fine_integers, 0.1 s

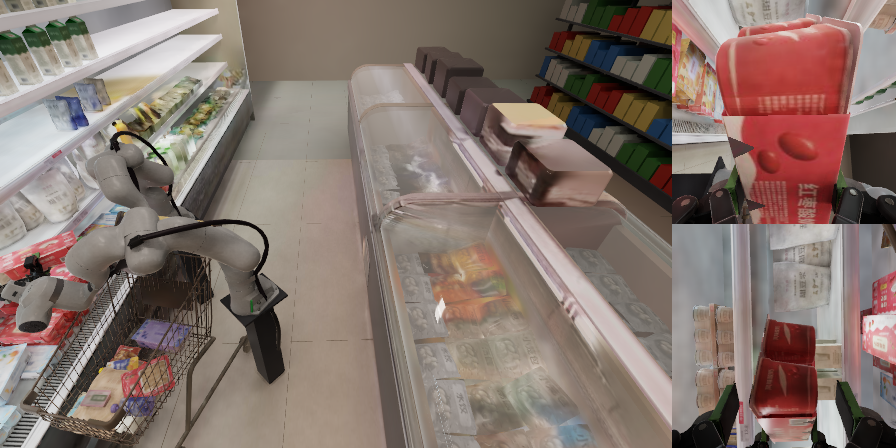R 397 -84 511, 41 -91 2, 0 -2 -100, 86. L 541 -111 512, -26 -97 1, 0 1 100, 68. Camera 408 1348 1426, -57 -54 -62, -69 72 0
39656,-8445,51119,-4264,19703,-20080,8646,54059,-11113,51191,15531,-2050,-2005,6849

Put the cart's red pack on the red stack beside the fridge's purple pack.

41765,-9751,50810,-4387,19808,-19906,8737,54059,-11113,51191,15531,-2050,-2005,5821
